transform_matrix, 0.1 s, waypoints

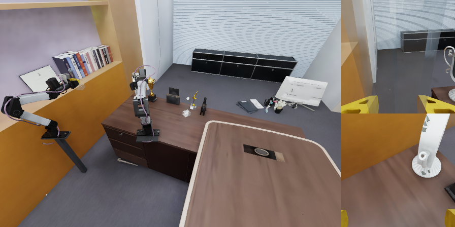R 279 -302 317, 68 51 -53, 60 -80 -1, 77. L 346 243 348, 87 -48 9, -49 -87 -1, 31. Camera -829 -583 908, 77 -1 -64, -2 -100 -1
right matrix: 0.431 0.595 0.678 0.279 0.305 -0.804 0.511 -0.302 0.849 -0.013 -0.528 0.317; gripper: 0.077
left matrix: -0.080 -0.486 0.870 0.346 0.031 -0.874 -0.485 0.243 0.996 -0.012 0.085 0.348; gripper: 0.031

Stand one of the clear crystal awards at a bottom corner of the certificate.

right matrix: 0.461 0.425 0.779 0.284 0.212 -0.905 0.368 -0.343 0.862 -0.005 -0.507 0.308; gripper: 0.078
left matrix: 0.002 -0.294 0.956 0.372 0.004 -0.956 -0.294 0.284 1.000 0.005 -0.001 0.317; gripper: 0.024
